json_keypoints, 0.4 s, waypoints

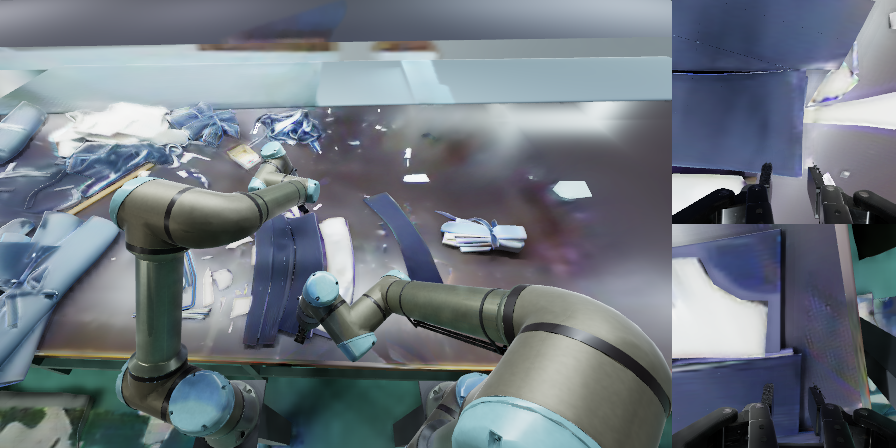R 214 114 71, 8 24 -97, -95 30 0, 31. L 712 152 73, 8 -25 -97, 95 31 0, 31. Camera -93 1 915, 65 2 -76, 1 -100 -2
{"right": {"points": [205.1, 85.5, 186.9, 238.7, 106.4, 70.8, 189.8, 121.7, 70.7]}, "left": {"points": [702.8, 181.3, 189.3, 736.8, 159.5, 73.4, 688.0, 143.5, 73.5]}}

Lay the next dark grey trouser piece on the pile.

{"right": {"points": [190.3, 94.8, 186.9, 223.9, 116.2, 70.9, 175.2, 131.6, 70.9]}, "left": {"points": [702.5, 181.4, 189.3, 736.5, 159.6, 73.5, 688.3, 143.8, 73.4]}}
